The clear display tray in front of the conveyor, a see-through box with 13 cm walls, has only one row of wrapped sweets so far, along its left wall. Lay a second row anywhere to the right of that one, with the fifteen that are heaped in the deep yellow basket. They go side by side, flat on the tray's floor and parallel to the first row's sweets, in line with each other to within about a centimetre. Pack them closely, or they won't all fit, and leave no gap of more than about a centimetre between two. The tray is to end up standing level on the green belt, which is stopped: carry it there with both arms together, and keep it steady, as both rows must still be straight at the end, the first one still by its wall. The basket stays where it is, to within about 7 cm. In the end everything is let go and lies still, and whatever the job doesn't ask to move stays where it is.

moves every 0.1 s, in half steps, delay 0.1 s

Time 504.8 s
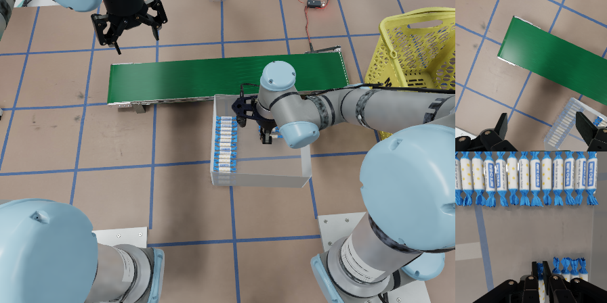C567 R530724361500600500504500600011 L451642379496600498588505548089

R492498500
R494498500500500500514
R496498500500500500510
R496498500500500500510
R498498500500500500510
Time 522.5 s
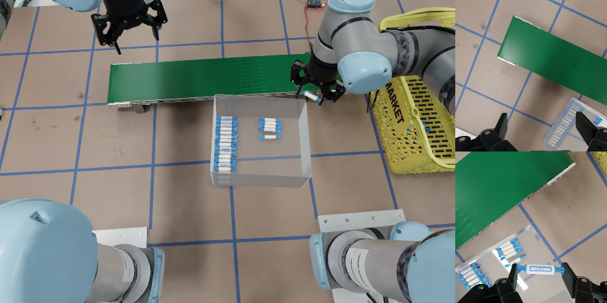C567 R555679366499600500589501454061 L451642379496600498588505548089

R378548415500408500490
R413536435500432500490
R444524457500456500490
R469514474500476500490
R485508485500488500490
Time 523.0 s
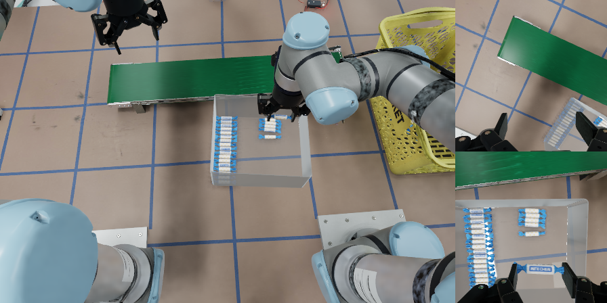C567 R538685355499600500600501496061 L451642379496600498588505548089

R492506492
R496504496
R498504498
hold
hold
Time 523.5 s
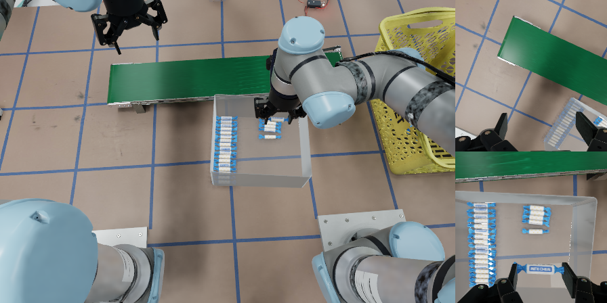C567 R536686353499600500600501501061 L451642379496600498588505548089

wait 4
R500514504
R499554512
R497606518
R499656520
R501686514
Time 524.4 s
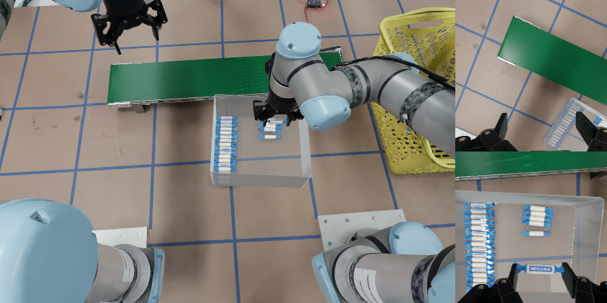C567 R535692354499600500600501501061 L451642379496600498588505548089

R504686504
R506654496
R506606494
R504564494
R502534496
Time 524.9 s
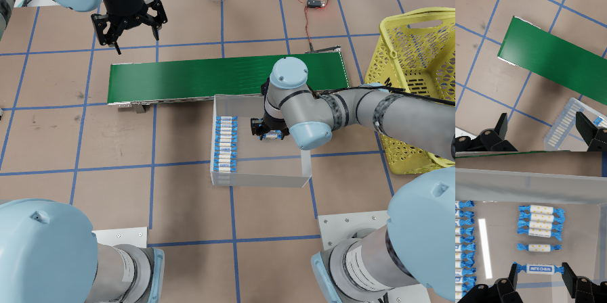C567 R536716355499600500600501501061 L451642379496600498588505548089

R502516498
R500506500
hold
hold
hold
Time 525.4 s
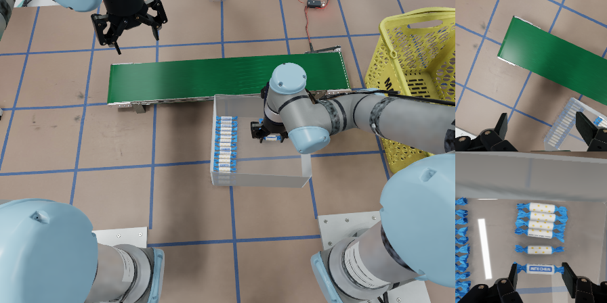C567 R536720355499600500600501501061 L451642379496600498588505548089

hold
R500510500
R500522500
R500530500
R502530500
R502528500
R500524500
R502516508
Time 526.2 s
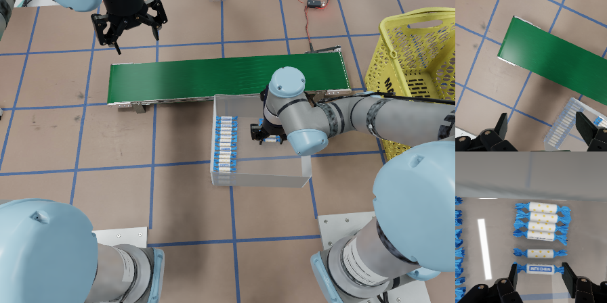C567 R536723355499600500600501501061 L451642379496600498588505548089

R501510514
R501506518
R501502522
R501500524
R501500522
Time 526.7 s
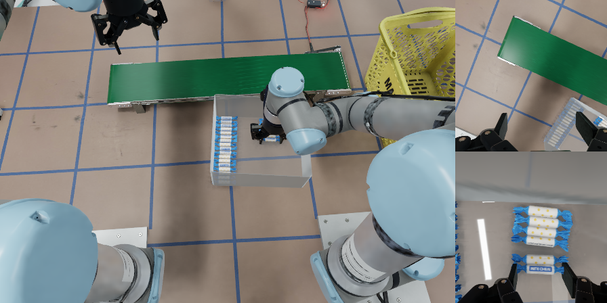C567 R536725357499600500600501501061 L451642379496600498588505548089

R499500520
R499500516
R499500510
R500498506
R500498504500500500514
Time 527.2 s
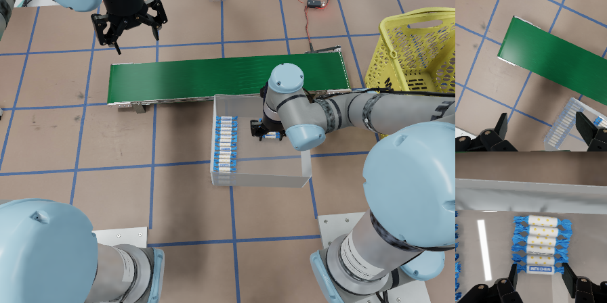C567 R536725359499600500600501501061 L451642379496600498588505548089

R500498502500500500509
R500498502500500500509
R500500502500500500509
R500500502500500500508
hold
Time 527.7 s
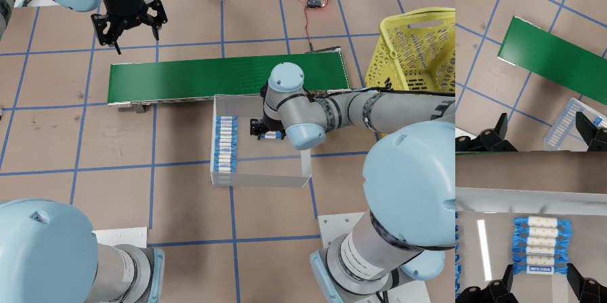C567 R536725360499600500600501501071 L451642379496600498588505548089

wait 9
R500488498
R500476498
R500466498
R500468500
R500476502
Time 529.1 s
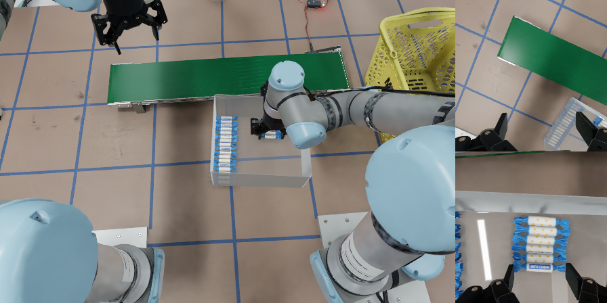C567 R536723360499600500600501501070 L451642379496600498588505548089

R500486502
R500492502
R500496502
R500496500
R500498500
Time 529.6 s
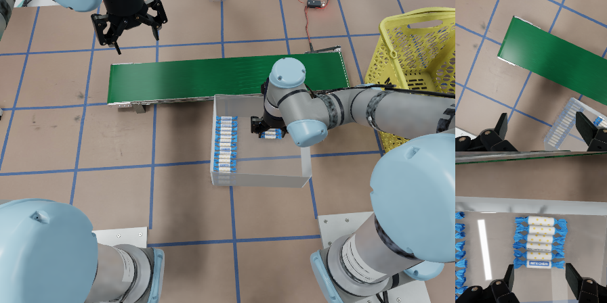C567 R536721360499600500600501501070 L451642379496600498588505548089

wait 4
R498486502
R496448506
R494396508
R494344504
R496308494
R501302482
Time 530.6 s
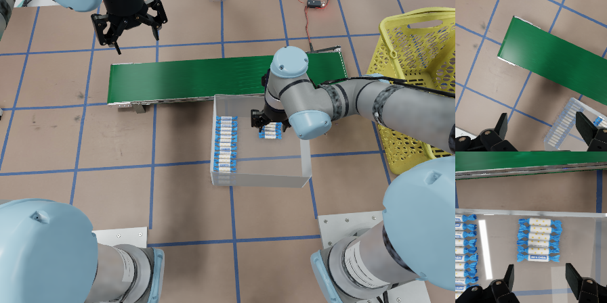C567 R536710361499600500600501501070 L451642379496600498588505548089

R503330478
R503380480
R503428486
R500462492
R500482496
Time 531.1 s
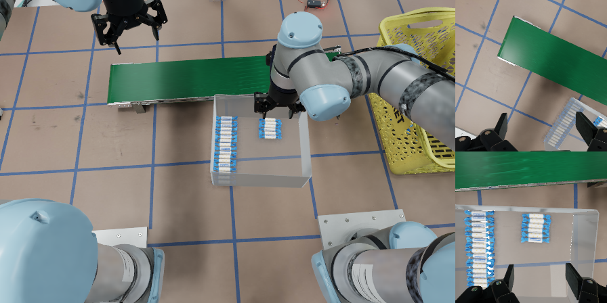C567 R536688359499600500600501501070 L451642379496600498588505548089

R498492498
R498496498
hold
hold
hold
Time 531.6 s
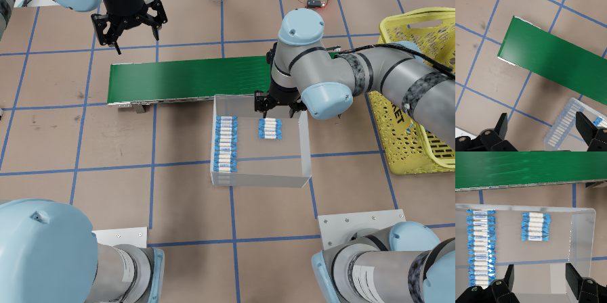C567 R536686358499600500600501501070 L451642379496600498588505548089

hold
R506500504500502500500
R517496513500512500500
R537488528500528500500
R562478545500548500500
R589468561500570500500
R616460574500588500500
R644452582500606500500
R668444585500622500500
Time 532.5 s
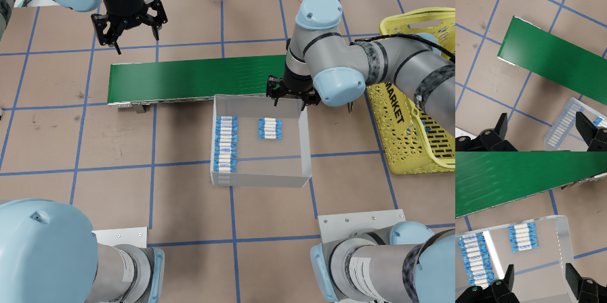C567 R546683365499600500596501474070 L451642379496600498588505548089

R690438582498634500500
R708432575498642500500
R723428564498650500500
R732426548500652500500
R735426533500654500500
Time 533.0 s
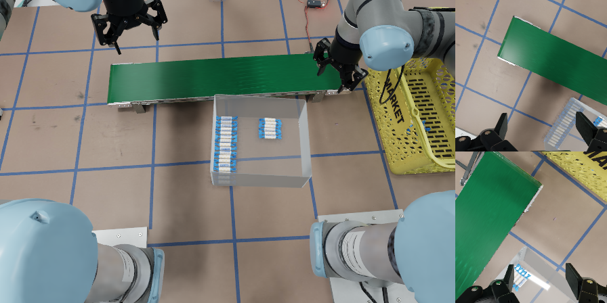C567 R574673377499600500557500418070 L451642379496600498588505548089

R733426516500652500500
R726430502500648500500
R713432489500640500500
R697438478500630500500
R676444471500616500500
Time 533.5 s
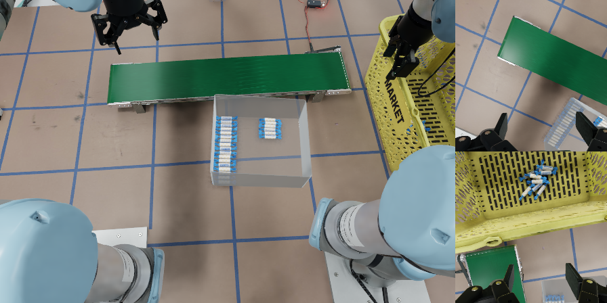C567 R608663380500600500483500402070 L451642379496600498588505548089

R650452468500600500500
R620460468500580500500
R585470475500558500500
R555480483500536500500
R533490490500522500500
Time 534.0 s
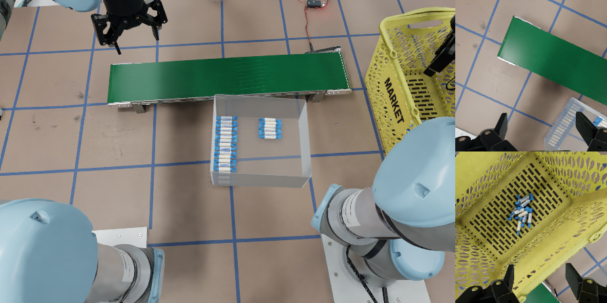C567 R629656376500600500438500421070 L451642379496600498588505548089

R516494495500512500500
R508498496
R504498498
hold
hold
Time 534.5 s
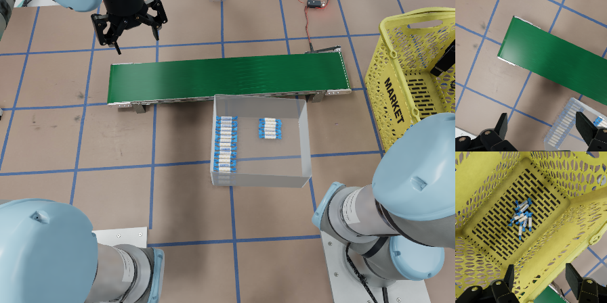C567 R632655375500600500433500426070 L451642379496600498588505548089

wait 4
R504512504
R511538515502500502500
R524580529504502504500
R534630542508506508500
R543674550509508513500
R545710550513512515500
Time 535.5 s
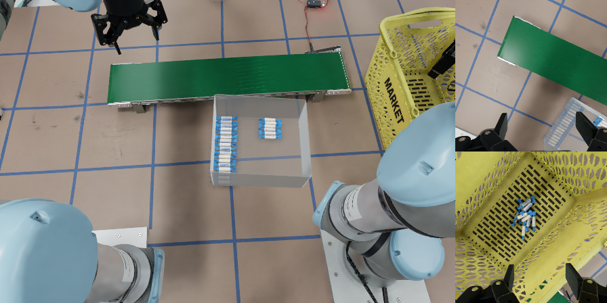C567 R635662378498600502432500427070 L451642379496600498588505548089

R542730542515512517500
R534736530517514517500
R523728515517512517500
R512706503515512515500
R504672494513510513500
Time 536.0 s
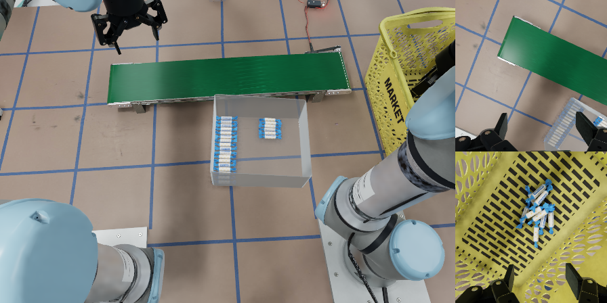C567 R641695384491599510427500432070 L451642379496600498588505548089

R499626490510508509500
R496582492506504506500
R496548494
R496526496
R498514496
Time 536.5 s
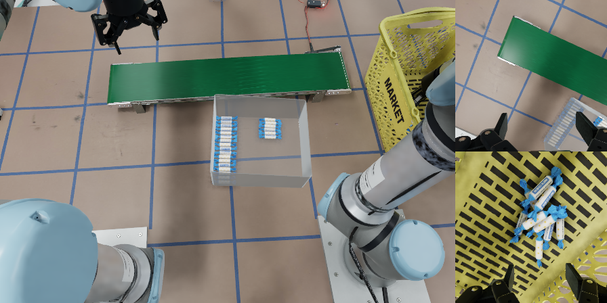C567 R641713384487598516424500434070 L451642379496600498588505548089

R498508498
R498506498
hold
hold
hold
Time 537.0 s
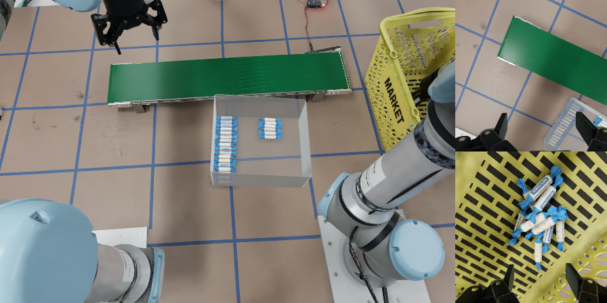C567 R641714383486598516425500434070 L451642379496600498588505548089

hold
hold
R500500500500500500460
R500504500500498500460
R500508500500498500460
R500510500
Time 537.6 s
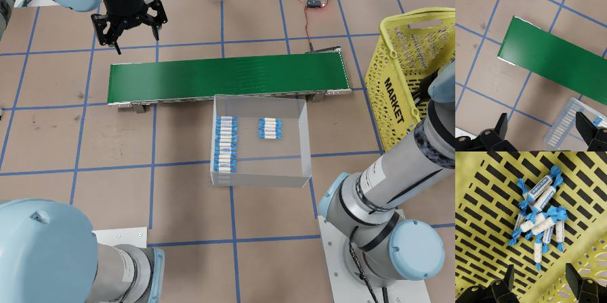C567 R641715383486598516425500434064 L451642379496600498588505548089

R500512500500500498467
R498514500500500500482
R498520502
R496526502
R496530504
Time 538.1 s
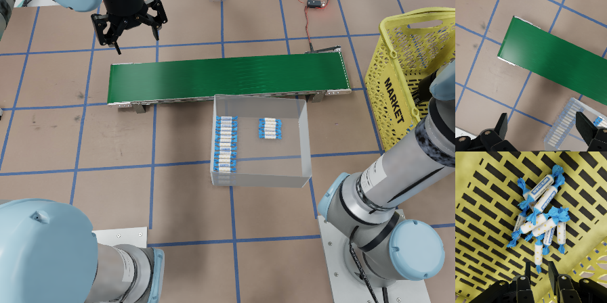C567 R641716383486598516425500434026 L451642379496600498588505548089

R494532504
R494530504
R494528504
R496522504
R496520504
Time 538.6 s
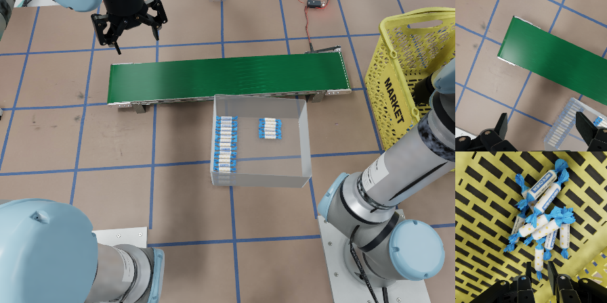C567 R640721384486598515425500434025 L451642379496600498588505548089

R496518504
R498514504
R498510502
R498508502
R498504500500500500474
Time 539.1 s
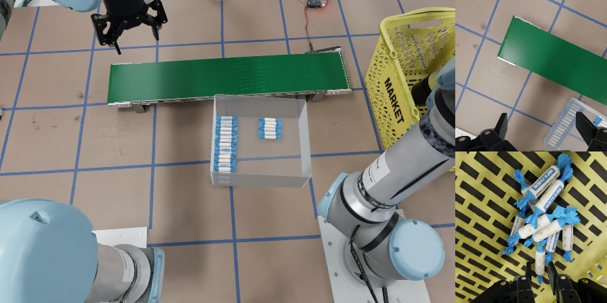C567 R640723384486598516425500434025 L451642379496600498588505548089

R498502500500500500474
R498502500500500500474
hold
R500488498500500500485
R502476496500500500489
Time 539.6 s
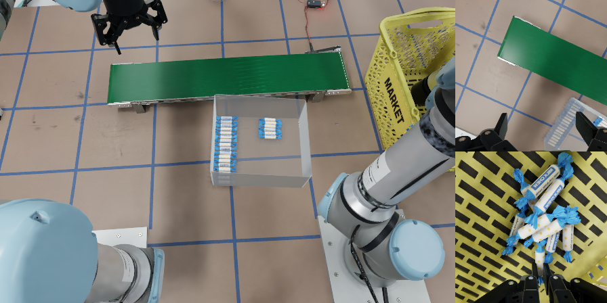C567 R640723384486598516425500434011 L451642379496600498588505548089

R504464494500500500489
R506464496500500498489
R508472498
R506482498
R506488498
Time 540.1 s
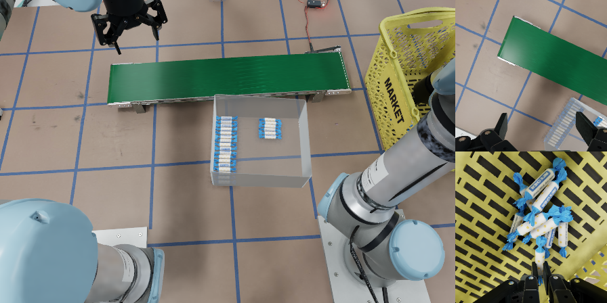C567 R640720384486598515425500434011 L451642379496600498588505548089

R504492500
R504494500
R504496500
R504498500
hold
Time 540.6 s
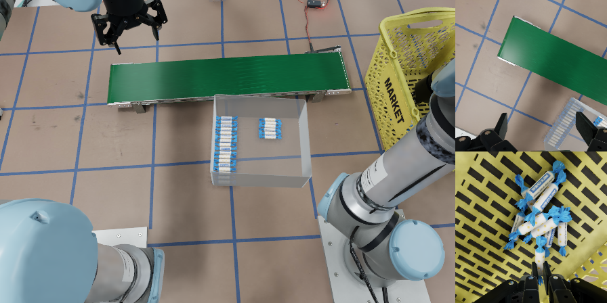C567 R640719384487598515425500434011 L451642379496600498588505548089

hold
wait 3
R498498500500498500490
R500492502500492500490
R500480504500482498490
R502464506500468494490
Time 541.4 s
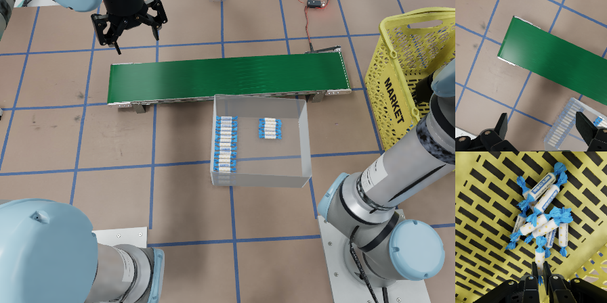C567 R641718384487598515426500433011 L451642379496600498588505548089

R502446508503456490490
R500428508503442488490
R498414508503432486490
R496398506501422484490
R494386504501414484490
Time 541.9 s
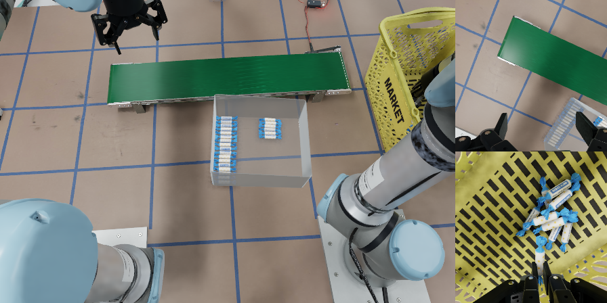C567 R641710385488598513444504417011 L451642379496600498588505548089

R490374499499408482490
R486366495499402482490
R483358489499398484490
R479354483499396484490
R475352479497398486490
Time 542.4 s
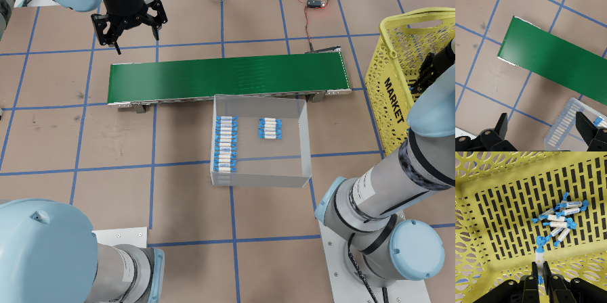C567 R640691384492599508489507401011 L451642379496600498588505548089

R471354472497400486490
R470358468497404486490
R468366464497408488490
R468376464495416490490
R470390464494424492490
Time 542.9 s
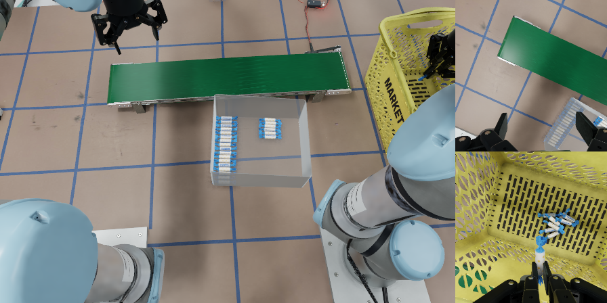C567 R636670381496600503540505409011 L451642379496600498588505548089

R474404467494436492490
R478424471496448494490
R483444479498462496490
R489464485498476498490
R492478492500486498490
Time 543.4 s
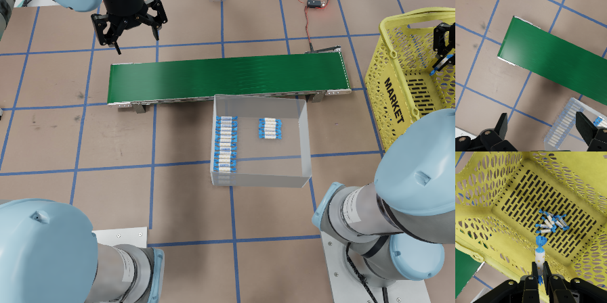C567 R633657376499600500567501426011 L451642379496600498588505548089

R494488496500492500490
R496494498
R496496500
R498498500
hold
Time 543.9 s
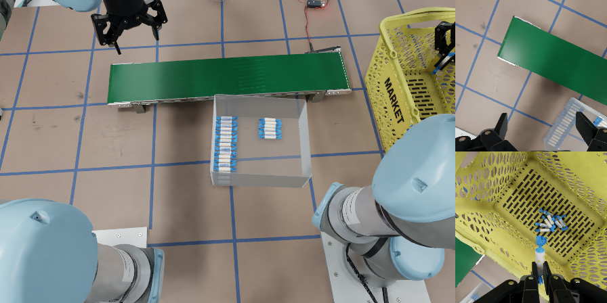C567 R632655375500600500570500429011 L451642379496600498588505548089

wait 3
R494504502500496498490
R476510507498484498490
R447520513496466498490
R413532517494442498490
R375546521492418496490
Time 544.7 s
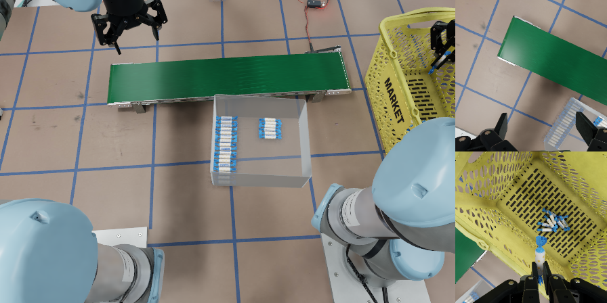C567 R629655376500600500575500434011 L451642379496600498588505548089

R341556520490396495490
R309566514488376495490
R284574502486360495490
R264580487486348493490
R253582469484338493490
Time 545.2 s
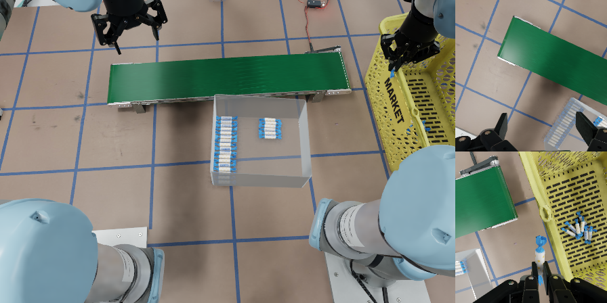C567 R604663379503600496599496483011 L451642379496600498588505548089

R309564470488374493490
R310566454486372493490
R311566438486370493490
R302570421484360493490
R299572405484354491490
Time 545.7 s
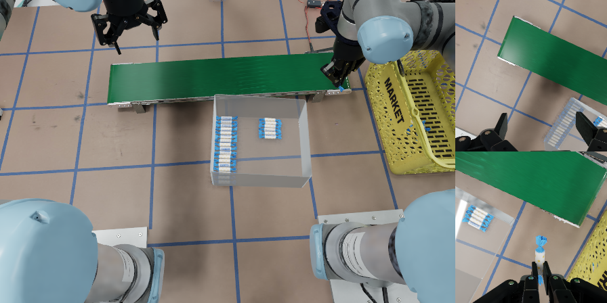C567 R572673374510599494584494554011 L451642379496600498588505548089

R309570396484358491490
R331564393486368491490
R357556398486384491490
R389546412488406491490
R421534434492432494490
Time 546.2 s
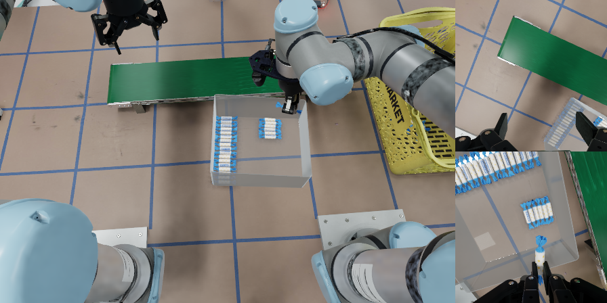C567 R545683359518598497528498596011 L451642379496600498588505548089

R452524455494456496490
R473514475496476498490
R489510487498488498490
R494506494500494498490
R498504498
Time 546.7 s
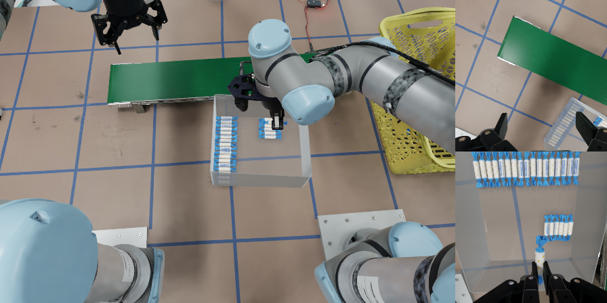C567 R537686353520598499505500600011 L451642379496600498588505548089

R500504498
R502504498
hold
hold
hold
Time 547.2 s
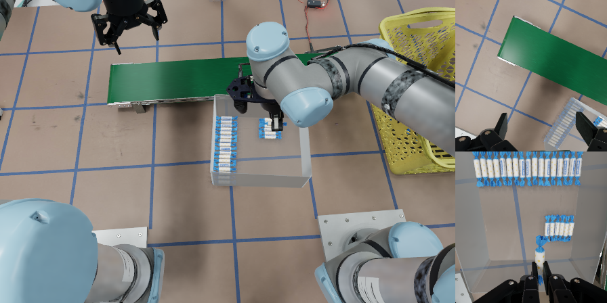C567 R537686352521598499504500600011 L451642379496600498588505548089

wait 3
R498518506
R495566514
R495628520
R497678518
R501698510
R504674502
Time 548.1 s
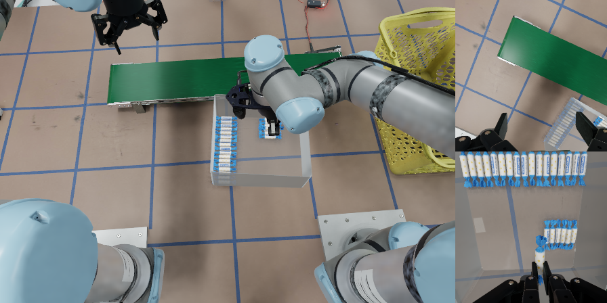C567 R536696354521598499504500600011 L451642379496600498588505548089

R506624496
R504576494
R504540496
R502520498
R500510500
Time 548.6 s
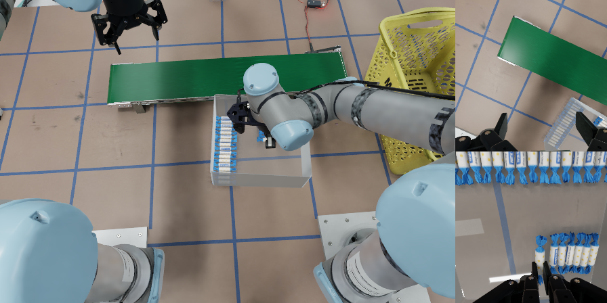C567 R537717354521598499504500600011 L451642379496600498588505548089

R500506500
hold
hold
hold
hold
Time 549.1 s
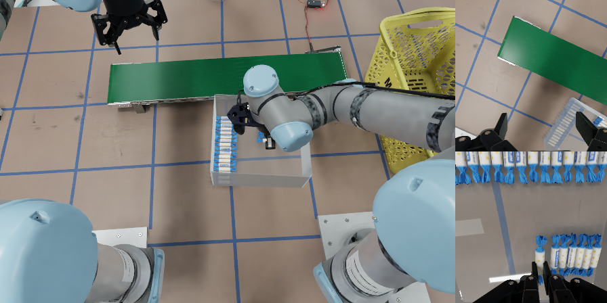C567 R537718354521598499504500600011 L451642379496600498588505548089

hold
R500508500
R500518500
R500526500
R500530500
R500528500
R500526500
R500518504
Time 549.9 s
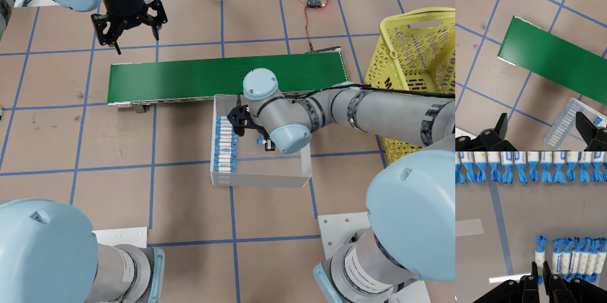C567 R537721354521598499504500600011 L451642379496600498588505548089

R501512510
R506506506
R508502502
R510500499
R512500495
